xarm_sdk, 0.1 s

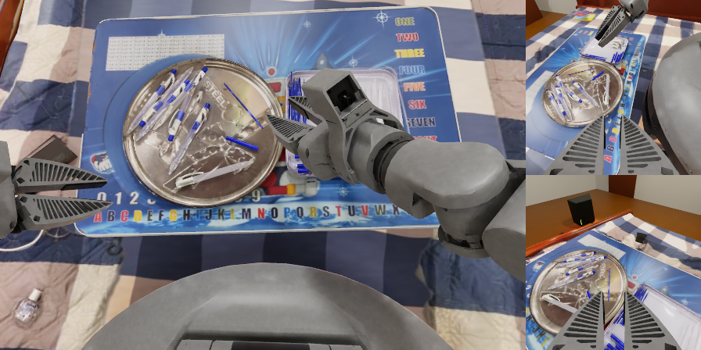R 560 -12 113, 56 46 -69, 65 -76 1, 34. L 424 241 133, 21 -61 -77, -94 -34 0, 25. Camera 268 0 729, 30 3 -95, 3 -100 -2
right.set_servo_cartesian([559.8, -12.2, 113.4, 179.2, -46.3, 40.8])
right.set_gripper_position(238)
left.set_servo_cartesian([423.9, 240.9, 132.5, 179.8, -40.0, -70.1])
left.set_gripper_position(177)

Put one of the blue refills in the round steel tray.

right.set_servo_cartesian([550.2, -23.1, 122.9, 179.9, -48.0, 40.2])
right.set_gripper_position(241)
left.set_servo_cartesian([424.0, 241.0, 132.4, 179.9, -39.9, -70.1])
left.set_gripper_position(186)
